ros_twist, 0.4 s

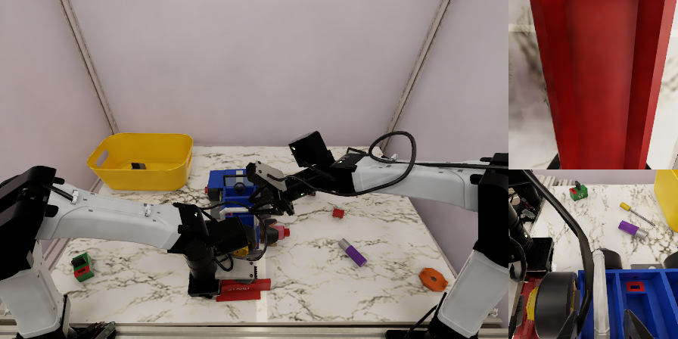R 254 -3 180, -5 86 -51, 100 5 0, 33. L 122 100 23, 2 -6 -100, -100 -5 -1, 43. Camera -161 -1 647, 76 0 -65, 0 -100 1

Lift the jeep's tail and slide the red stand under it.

right_twist: {linear: {x: 0.000, y: 0.000, z: 0.000}, angular: {x: 0.00, y: 0.00, z: 0.00}}
right_gripper: {position: 0.034}
left_twist: {linear: {x: -0.006, y: 0.001, z: 0.001}, angular: {x: -0.64, y: -0.04, z: -0.03}}
left_gripper: {position: 0.044}
